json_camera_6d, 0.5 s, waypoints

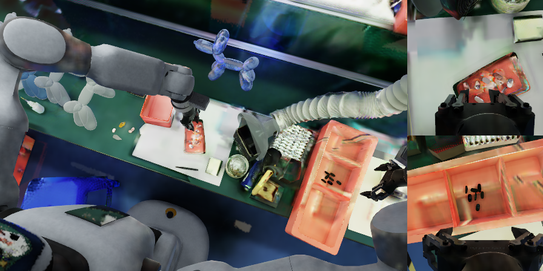R 543 154 811, -8 27 96, 63 -73 25, 100. L -33 -38 976, 16 39 91, -42 86 -30, 36. Camera 966, 0 -33 -94
{"right": {"position": [0.543, 0.154, 0.811], "rotation": [-0.770, -0.628, 0.112, 0.633, -0.731, 0.254], "gripper": 0.100}, "left": {"position": [-0.033, -0.038, 0.976], "rotation": [0.896, 0.329, -0.299, -0.416, 0.859, -0.299], "gripper": 0.036}}

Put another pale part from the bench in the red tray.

{"right": {"position": [0.543, 0.154, 0.811], "rotation": [-0.770, -0.628, 0.112, 0.633, -0.731, 0.253], "gripper": 0.102}, "left": {"position": [-0.033, -0.057, 0.919], "rotation": [0.896, 0.327, -0.300, -0.414, 0.859, -0.301], "gripper": 0.037}}
